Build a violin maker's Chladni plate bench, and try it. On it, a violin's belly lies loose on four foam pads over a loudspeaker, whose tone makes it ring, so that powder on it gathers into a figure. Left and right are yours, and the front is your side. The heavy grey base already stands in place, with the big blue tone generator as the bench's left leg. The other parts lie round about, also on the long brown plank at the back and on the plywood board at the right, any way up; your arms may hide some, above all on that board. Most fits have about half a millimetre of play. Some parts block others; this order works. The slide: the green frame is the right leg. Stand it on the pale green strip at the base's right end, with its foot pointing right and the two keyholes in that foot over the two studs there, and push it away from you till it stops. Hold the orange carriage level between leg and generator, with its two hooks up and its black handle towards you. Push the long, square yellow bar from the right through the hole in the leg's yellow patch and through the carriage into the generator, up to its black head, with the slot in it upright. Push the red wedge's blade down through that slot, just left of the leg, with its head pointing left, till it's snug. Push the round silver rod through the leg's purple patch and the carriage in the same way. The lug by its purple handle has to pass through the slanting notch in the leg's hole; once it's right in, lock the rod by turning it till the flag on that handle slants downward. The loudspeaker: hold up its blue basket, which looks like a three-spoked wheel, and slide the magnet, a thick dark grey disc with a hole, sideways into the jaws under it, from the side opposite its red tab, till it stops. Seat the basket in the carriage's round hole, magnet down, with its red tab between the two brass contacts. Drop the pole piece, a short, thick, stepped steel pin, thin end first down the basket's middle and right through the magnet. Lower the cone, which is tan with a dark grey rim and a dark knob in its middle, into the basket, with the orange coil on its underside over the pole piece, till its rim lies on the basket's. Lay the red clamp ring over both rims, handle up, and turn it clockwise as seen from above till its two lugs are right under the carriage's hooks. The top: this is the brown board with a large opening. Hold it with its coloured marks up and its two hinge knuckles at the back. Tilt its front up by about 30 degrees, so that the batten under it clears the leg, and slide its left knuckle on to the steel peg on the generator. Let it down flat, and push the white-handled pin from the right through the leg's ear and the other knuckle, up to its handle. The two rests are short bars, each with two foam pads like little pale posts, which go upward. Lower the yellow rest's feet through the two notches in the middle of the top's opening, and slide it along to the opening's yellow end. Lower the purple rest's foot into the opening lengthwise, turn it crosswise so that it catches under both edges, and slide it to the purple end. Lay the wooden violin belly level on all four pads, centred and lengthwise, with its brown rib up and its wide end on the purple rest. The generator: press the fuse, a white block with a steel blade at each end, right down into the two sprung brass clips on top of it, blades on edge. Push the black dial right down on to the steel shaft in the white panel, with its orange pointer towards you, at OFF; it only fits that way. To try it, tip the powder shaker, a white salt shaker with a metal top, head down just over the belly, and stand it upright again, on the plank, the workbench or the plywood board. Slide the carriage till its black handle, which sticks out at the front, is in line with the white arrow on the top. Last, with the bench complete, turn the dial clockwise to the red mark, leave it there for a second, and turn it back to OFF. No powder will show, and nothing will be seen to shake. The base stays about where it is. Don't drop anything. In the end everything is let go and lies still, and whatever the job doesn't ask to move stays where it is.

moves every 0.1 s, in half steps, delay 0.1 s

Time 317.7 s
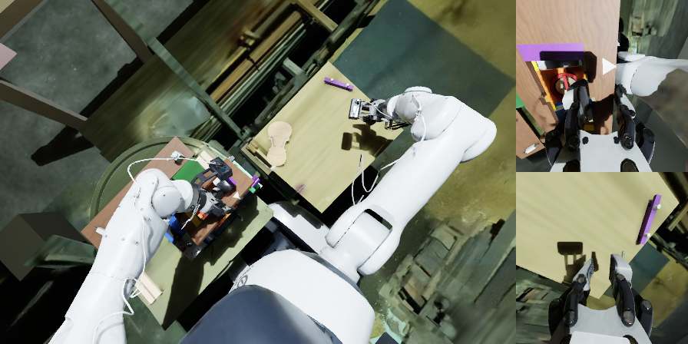C585 R601751335469592522514482597028e595627284 L475702245553584488565451442046e428612185

R561530529509506484500
R534520518504504491500
R534518521507502490500 Le491510498
R551524529510502487500 Le490512497
R558528526508504486500
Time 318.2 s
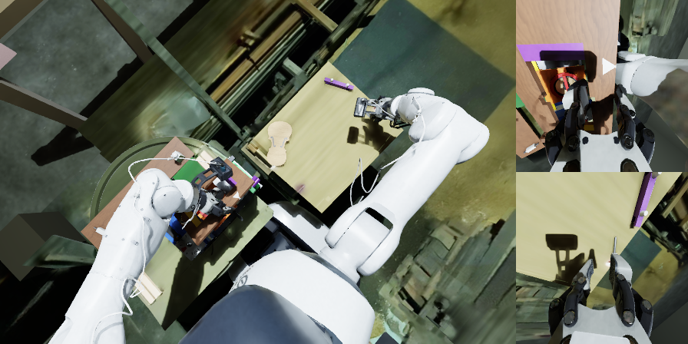C585 R614758341481594530514473595028e598634284 L475702244553584487565451442046e427612185

R535518519507504490500
R527514518506502492500
R529514517506502492500
R528514516505502494500
R522512514504502495500
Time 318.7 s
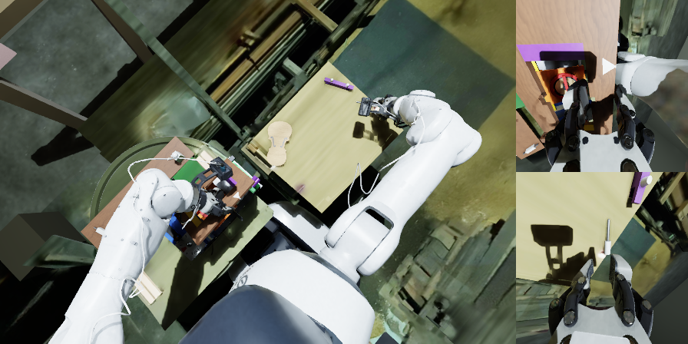C585 R623762345489593535514467593028e600641283 L475702244553584488565450442046e426613184

R519508512504502495500
R514506508
R511506508502500497500
R511506508502502497500 Le492510497
R511504508502502497500 Le491510498
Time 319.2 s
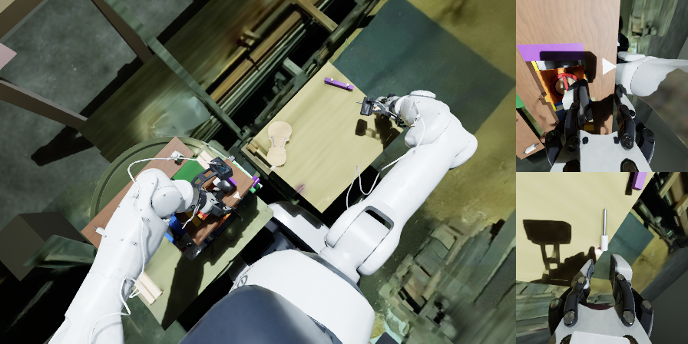C585 R627764347493593537514465592028e601645282 L475702244553584488565451442046e426613184

R511504508
R507502508504500498500
R501500506
hold
hold
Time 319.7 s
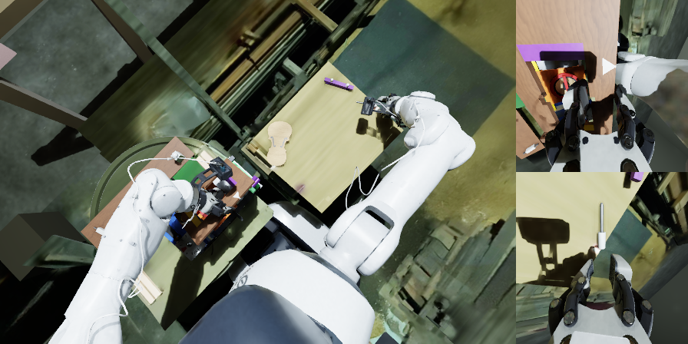C585 R629765348495592538514463592028e602646282 L475702245553584488565451442046e425614184

hold
L500508500
L499514502
L500516503500500497490
L502516501
L502516501
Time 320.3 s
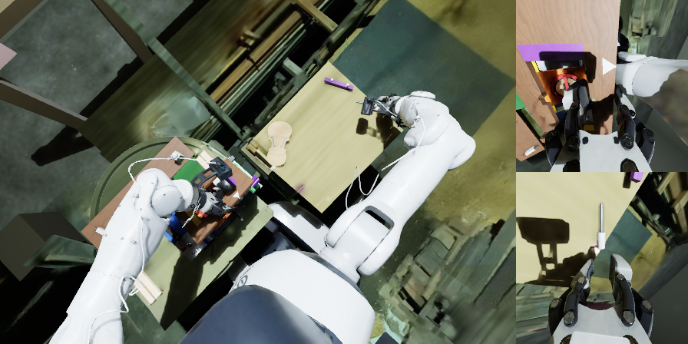C585 R629765348495592539514462592028e602646282 L474704245554583488564450442046e425616185

L502516501
L500510500
L500504500e494512501
Le494512501
hold
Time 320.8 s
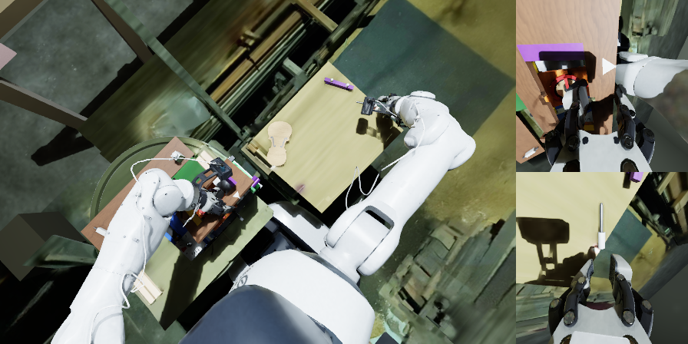C585 R629765348495592539514462592028e602646282 L474706245554583487564450442046e424618185

hold
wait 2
L500506500
L500512500
L503518500
L501524498
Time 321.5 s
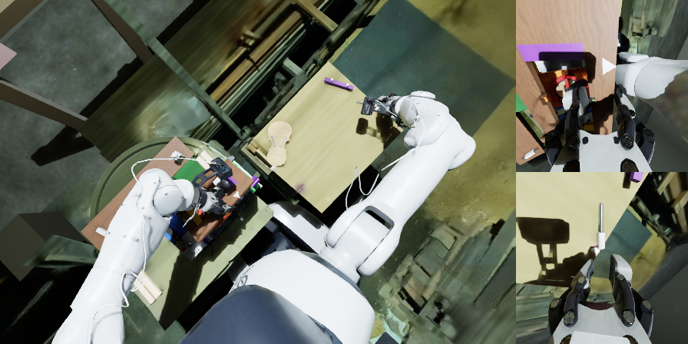C585 R629765348495592539514462592028e602646282 L474708245554583488564450442046e424619185

L501522498
L501520498
L503516500e495520504
L503516500e495520504
L503514500
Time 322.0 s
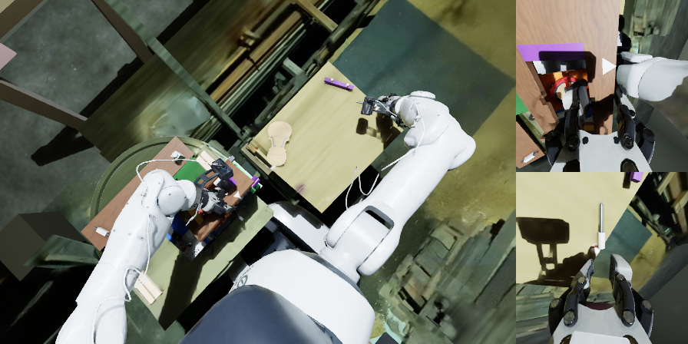C585 R629765348495592539514462592028e602646282 L474712245554583487564450442046e423622186

L500514500
L501508498
L501504498
hold
hold
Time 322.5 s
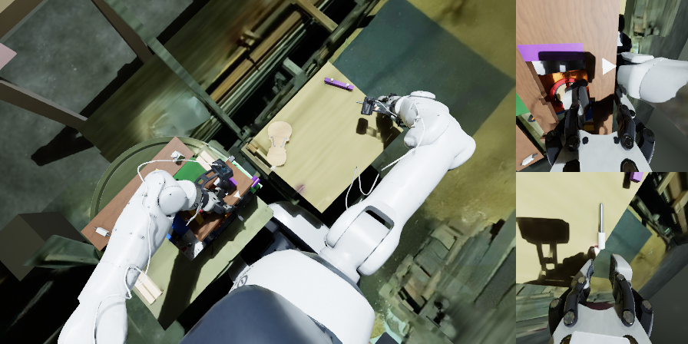C585 R629765348495592539514462592028e602646282 L474714245554583488564450442046e423624186

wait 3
L499502494
L494500491
L490500490
L488500489
L487500488
L488498489
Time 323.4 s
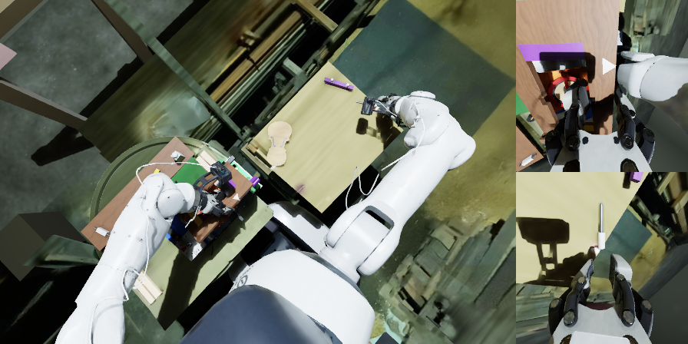C585 R629765348495592539514462592028e602646282 L473715243554583487564450442046e422624185

L492498494
L497498498
hold
hold
L501510496508500506490
L503522492515498514490
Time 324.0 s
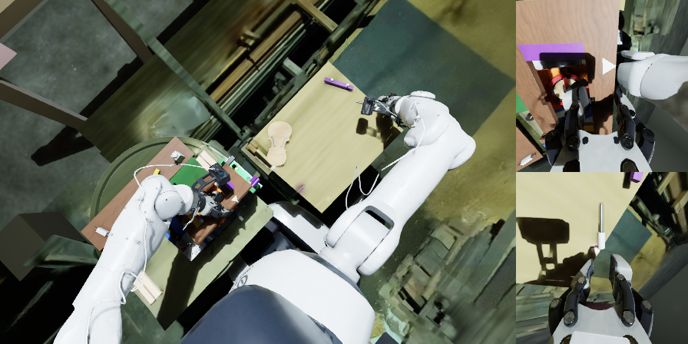C585 R629765348495592539514462592028e602646282 L472716242553584490565452441046e421623184

L506528489517500518490
L504528488517500518490
L503530490515500519490
L502530491515500519490
L502532491515500519490e500498497
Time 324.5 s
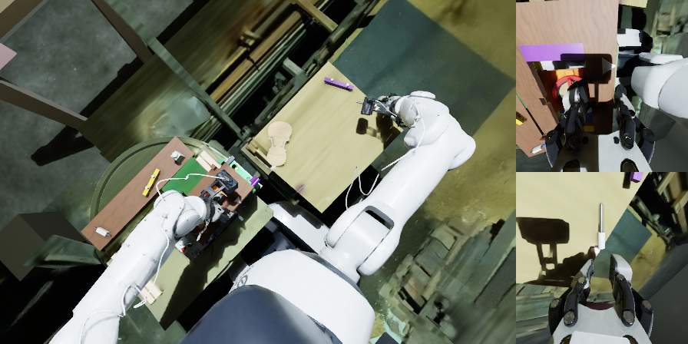C585 R629765348495592539514462592028e602646282 L474722241540592503571472435045e420619181

L502530491514500518490e498502499
L500518493507500510490
L498516493506500509490
L498520496509500512490
L496518495506500509490
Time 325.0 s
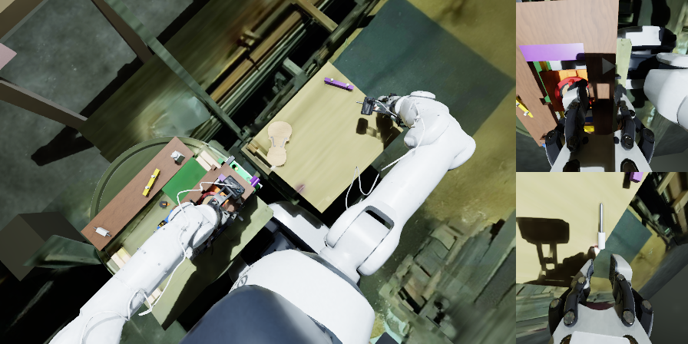C585 R629765348495592539514462592028e602646282 L474729241527595515573490433045e421619182

L496514495504500508490
L497516498506500509490
L498514496506500509490
L497514498506500509490
L497514498506500509490
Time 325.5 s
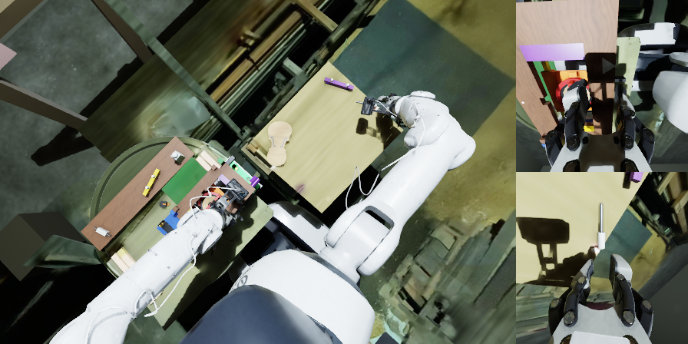C585 R629765348495592539514462592028e602646282 L474732241521596520574498433045e422619183

L497508498
L497504498e494506498
L497502498e495506496
hold
L497502498
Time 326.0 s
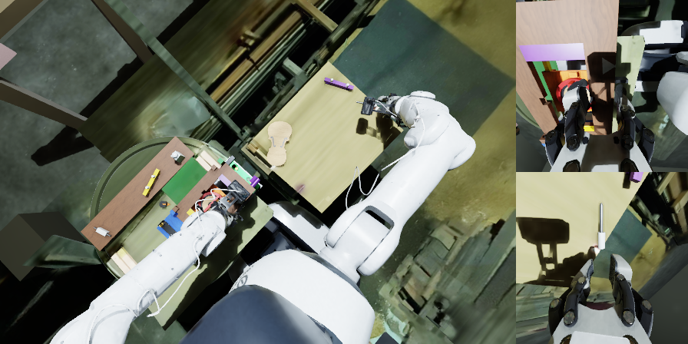C585 R629765348495592539514462592028e602647282 L474733241518596522574501432045e422619184

L497502498
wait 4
R501514506 L498500499500500500514
R500528510 L498500499500500500514
R498536513 L498500499500500500512
R497534518500502500500 L504498501
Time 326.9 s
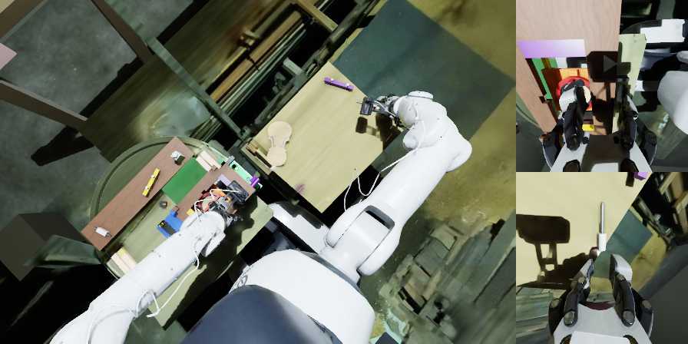C585 R629768349495592538513463592028e603651281 L473733240518596521574501433056e422619183

R497534520 L500470497
R495532519 L492442491
R496520512 L494452498
R497506508 L481460508503492500527
R499498504 L465454513503486500527
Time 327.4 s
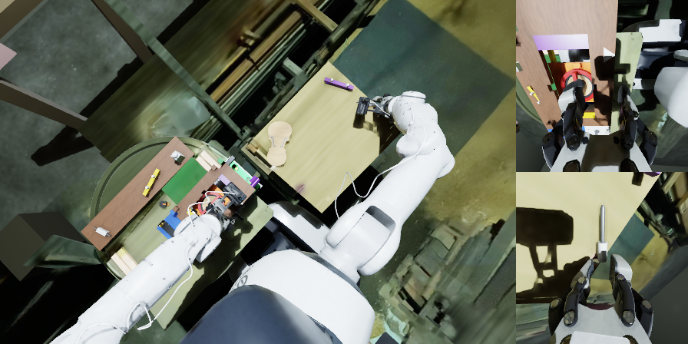C585 R628775352496592538514463592028e604662278 L471725238518596521576500435068e420615178

R500500500 L471464515504490501516e483492472
L465480523504486501500e483508479
L453490532504478498500
L445490539504476498500
L445492536504476501500
